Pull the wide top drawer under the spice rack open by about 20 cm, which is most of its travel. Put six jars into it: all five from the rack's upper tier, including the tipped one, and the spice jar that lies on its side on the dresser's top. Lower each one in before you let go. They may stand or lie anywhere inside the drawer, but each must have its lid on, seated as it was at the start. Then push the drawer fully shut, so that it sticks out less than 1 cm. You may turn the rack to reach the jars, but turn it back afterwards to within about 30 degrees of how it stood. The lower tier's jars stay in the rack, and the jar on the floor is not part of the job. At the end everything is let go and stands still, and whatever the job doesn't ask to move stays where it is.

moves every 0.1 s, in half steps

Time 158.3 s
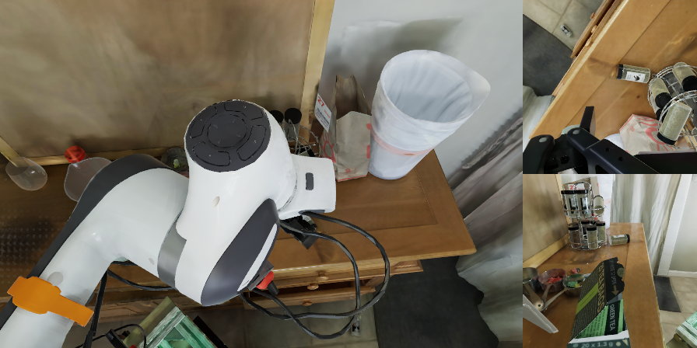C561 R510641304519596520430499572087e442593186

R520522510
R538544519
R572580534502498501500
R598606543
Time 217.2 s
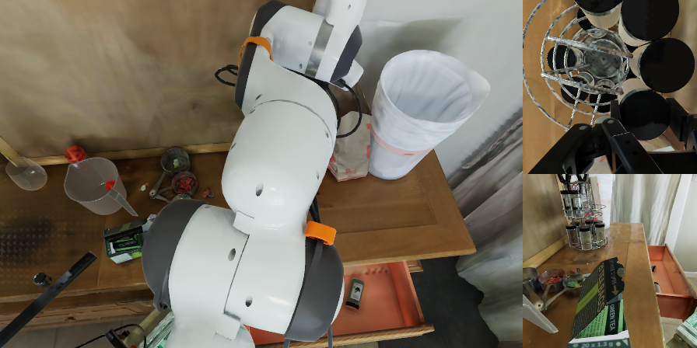C561 R524671381488599497481501598045e495594270

hold
hold
R501494498
R499486496
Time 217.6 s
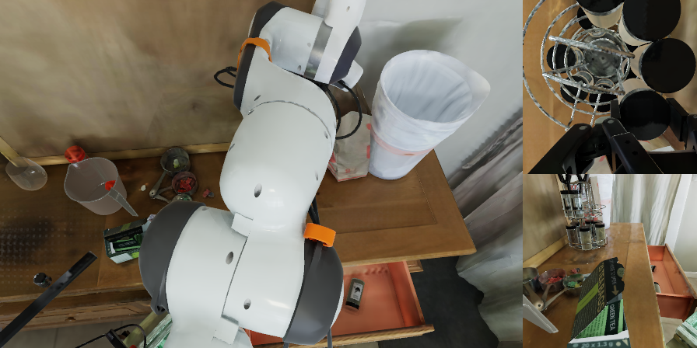C561 R524671381488599497481500598045e494593270

R499474496
R499462496
R499450496
R499440496
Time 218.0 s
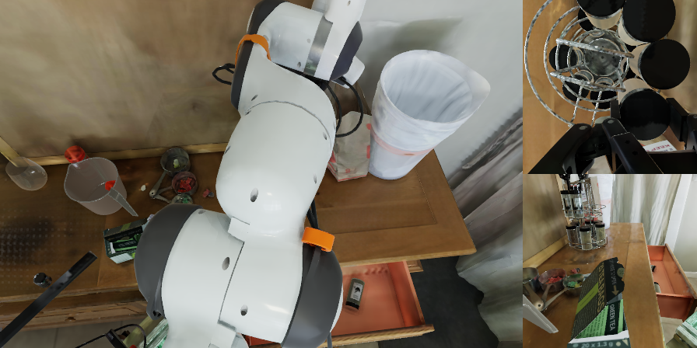C561 R524667381489599499480499598045e494592268

R501432496
R501430498
R501448498
R500470500495500503490
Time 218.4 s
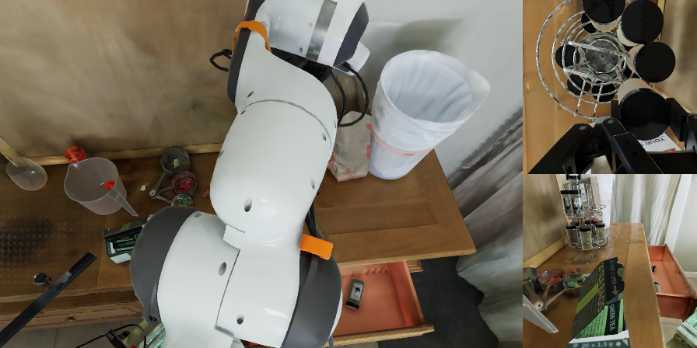C561 R524658380489599500480498598045e493591267

R500488500495502503490
R501496498493502502490
R499496498493502504490
R499496498493502504490
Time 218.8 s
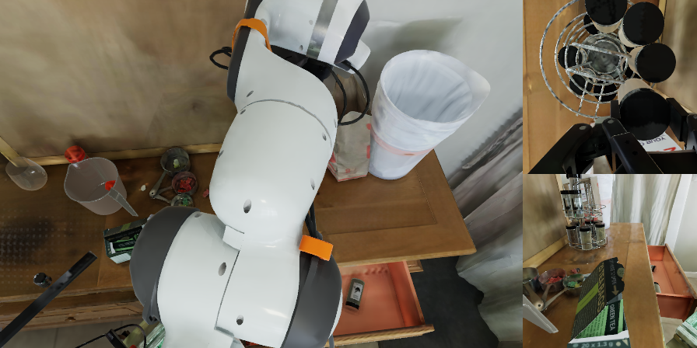C561 R523658380489599499480499598045e493591267

R501496504
R504498509
R504500509
R502502507
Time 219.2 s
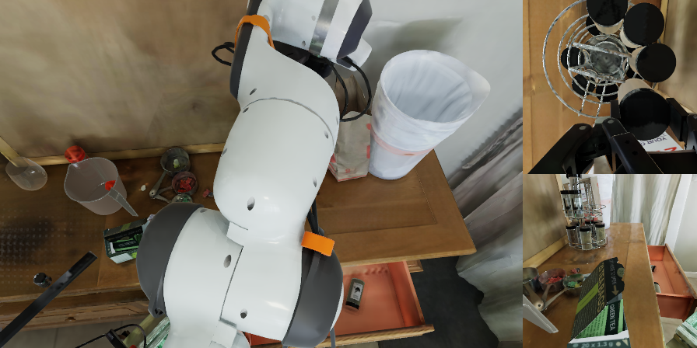C561 R524657380488599497480501598045e494593269

hold
hold
R496498499
R497498497
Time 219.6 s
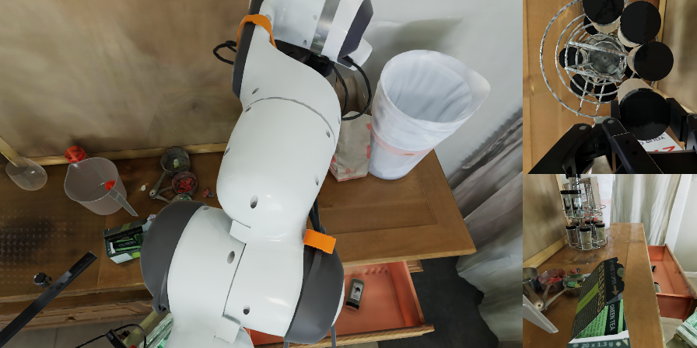C561 R524657381488599497481501598045e495594270

R497498497
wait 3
R499468496
R499438496
R501390488502498499490
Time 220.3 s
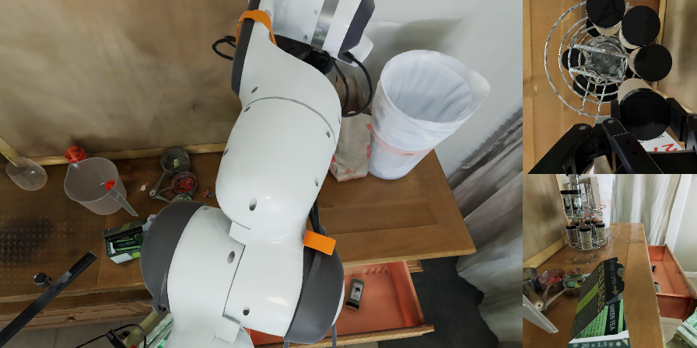C561 R524653380487599497481501598045e495593270

R503356480502496499490
R513364437502488499490
R522384398502480499490
R528442358500470500490
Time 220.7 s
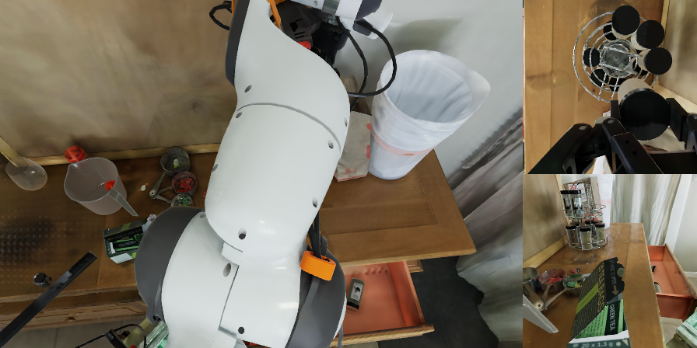C561 R526633371488599497476500597045e494590265

R529490332500464500490
R525540316500460500490
R519570308500458500490
R517596314502458499490
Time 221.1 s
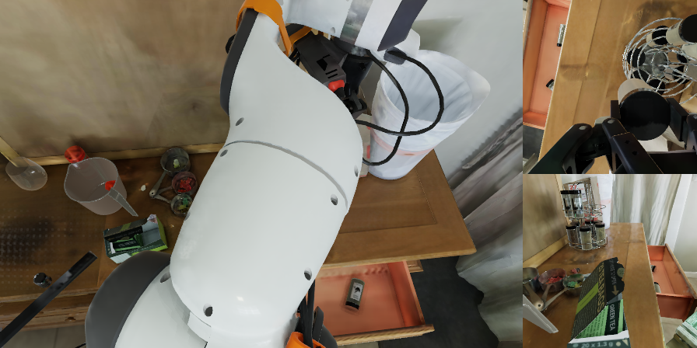C561 R531634348488599492459502591045e489581248

R516612318504458499490
R516626326507458498490
R516634334507458498490
R515644345509458498490
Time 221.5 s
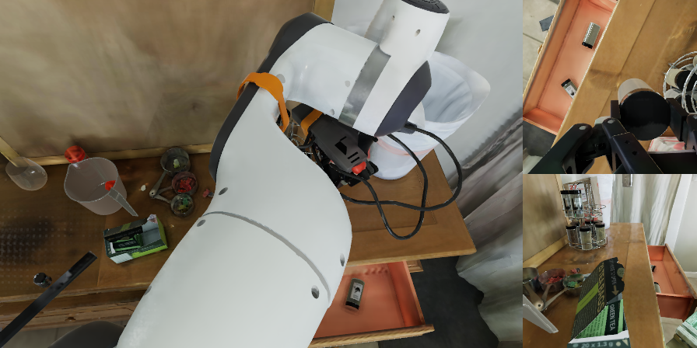C561 R534648328488599489445502583045e482577233

R515648355509458498490
R513654367509458498490
R513656377509458496490
R513658385509460496490
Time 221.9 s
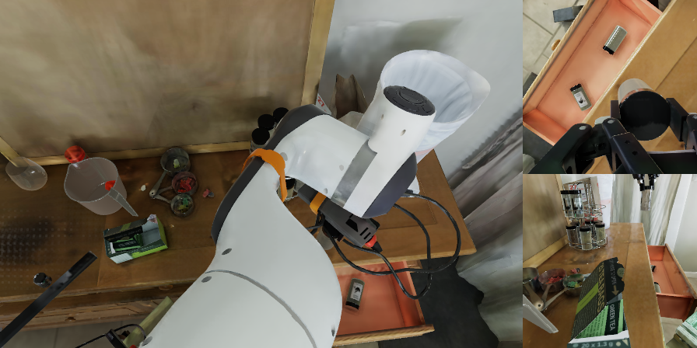C561 R537673306490599487429502570045e476576223

R511658391509460496490
R512658395509460498490
R513658400509462498490
R513660408509464498490
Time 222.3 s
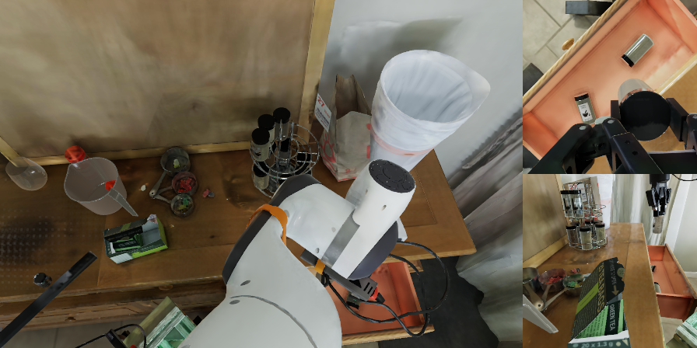C561 R539697291492599486418501557045e476576221

R512662418509466498490
R510668432507470498490
R511674445506474500490
R511678459504480499490
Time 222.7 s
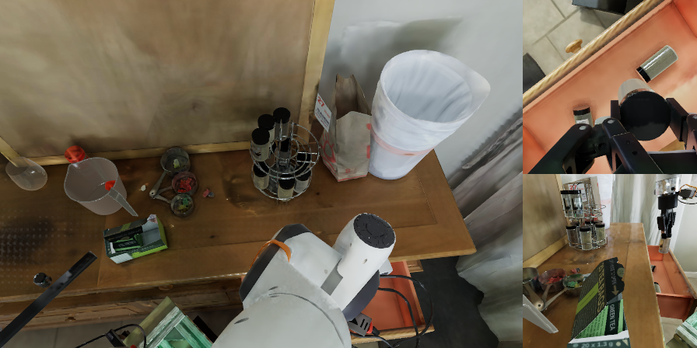C561 R540721281494599487411500546045e483577228

R513682468504484501490
R514674479502488501490
R514668485500490500490
R515650492502494499490
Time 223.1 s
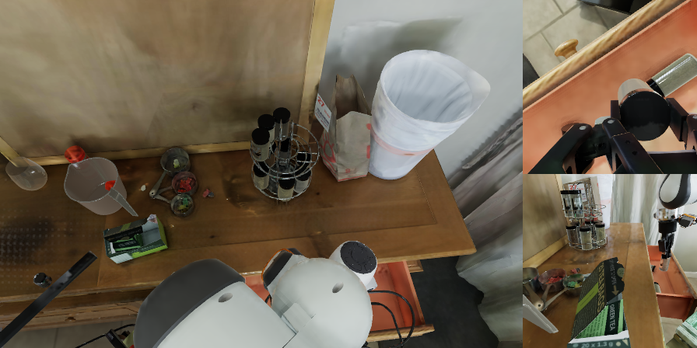C561 R539745277494599487409500542045e499583245

R517634498
R518608503
R517586505
R517564505
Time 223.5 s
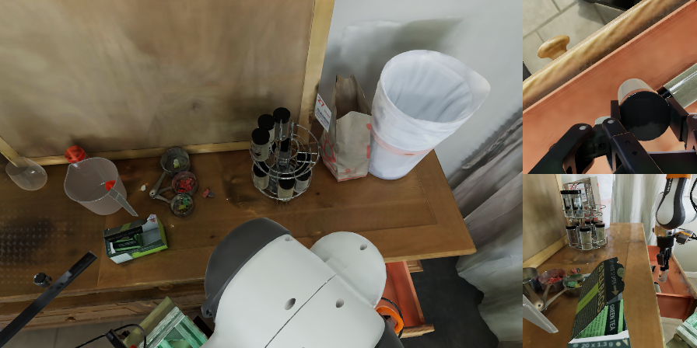C561 R539761277494599487409500541045e510592258

R517550505
R516536502
R514528502
R512520501
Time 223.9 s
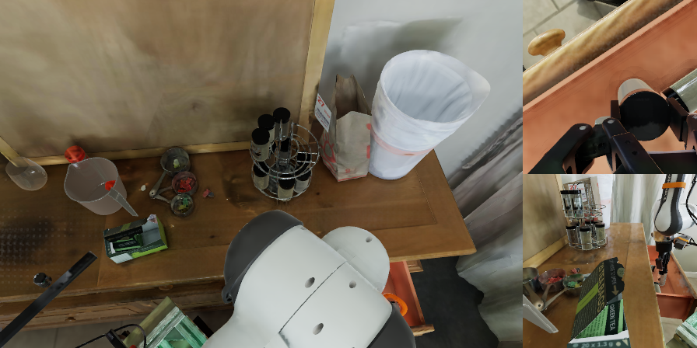C561 R540766277493599487409500541045e514597262

R513514499
R513510499
R513506499
R513504499503498497514
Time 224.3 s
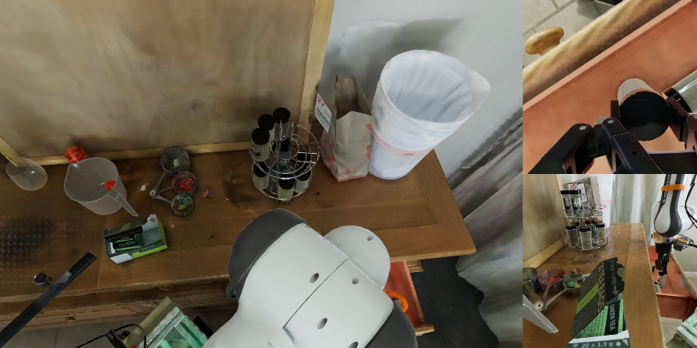C561 R540767277493599487409499541045e515598263

R511502499503498497514
R511502499503498497514
R509500498502498499508
R505500495
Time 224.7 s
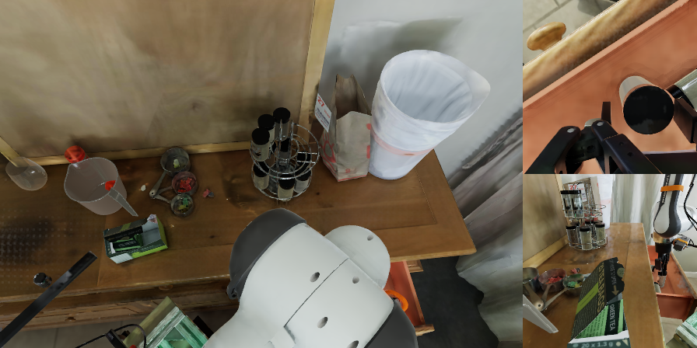C561 R541768278494599488409500541059e515599264

R504500495
R504500495
R501500496
R501500496
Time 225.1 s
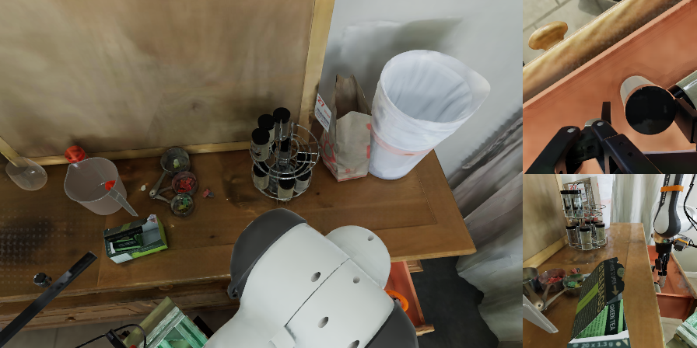C561 R541768278494599488409500540059e515599264

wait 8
R500468500
R500436500
R498388501
R491346504
R479316515502500499500
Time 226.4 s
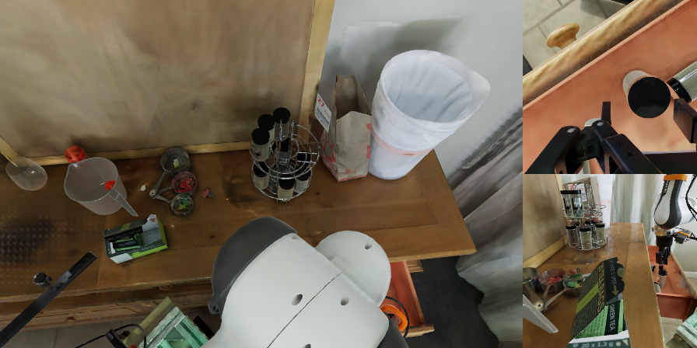C561 R544757278494599488409500541059e509591256

R468302527
R451304543505504495500
R439310556505508495500
R428326574506512493500
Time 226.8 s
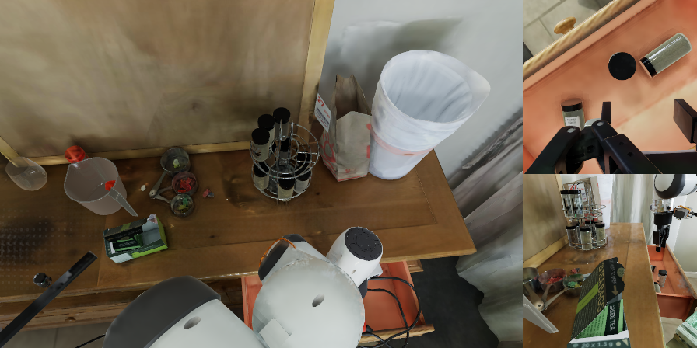C561 R540731287496600492409500542059e491579238

R422338589508514492500
R416350602509516490500
R416358610510518492500
R417360616510520492500
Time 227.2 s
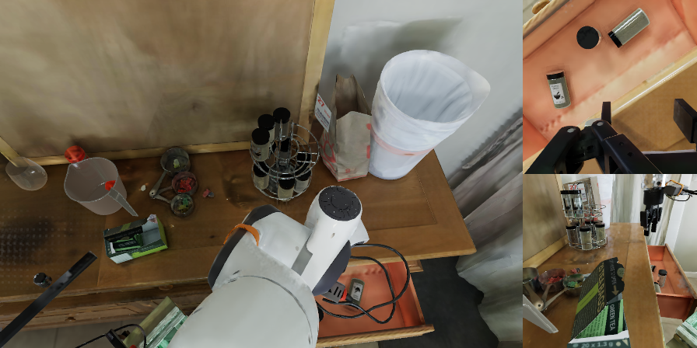C561 R531713300500600498411501546059e478576225

R420362619510520492500
R422364620508520494500
R422366620508520494500
R424366620508520494500
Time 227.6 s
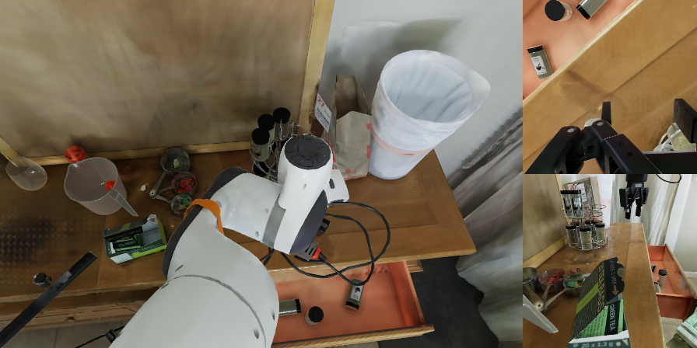C561 R520691322506600506416501554059e472576220

R424368620508520494500
R424368620508520494500
R424368620508520494500
R425372623508520494500
